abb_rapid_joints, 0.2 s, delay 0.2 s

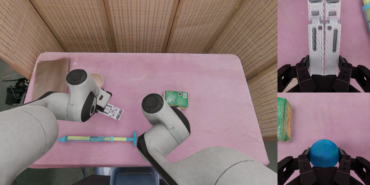R joints 13 -2 10 -150 -20 141 86, 380 -117 125, -1 -24 -97, -100 3 0, 52. L joints -15 7 11 -144 -3 151 63, 463 215 103, 0 0 -100, -94 35 0, 58. Camera 240 1 877, 37 1 -93, 6 -100 2
T_ROB_R: MoveAbsJ [13.4,-1.8,10.5,-150.3,-19.8,140.9,86.5], vmax, fine, tool0;
T_ROB_R: g_MoveTo 52.3;
T_ROB_L: MoveAbsJ [-15.3,7.4,10.8,-144.4,-2.6,151.5,63.0], vmax, fine, tool0;
T_ROB_L: g_MoveTo 58.4;

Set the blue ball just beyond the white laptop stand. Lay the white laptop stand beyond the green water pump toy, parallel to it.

T_ROB_R: MoveAbsJ [12.3,3.7,9.3,-143.3,-21.4,139.4,85.1], vmax, fine, tool0;
T_ROB_R: g_MoveTo 12.1;
T_ROB_L: MoveAbsJ [-12.7,2.1,14.6,-152.2,-1.1,154.4,54.0], vmax, fine, tool0;
T_ROB_L: g_MoveTo 18.4;
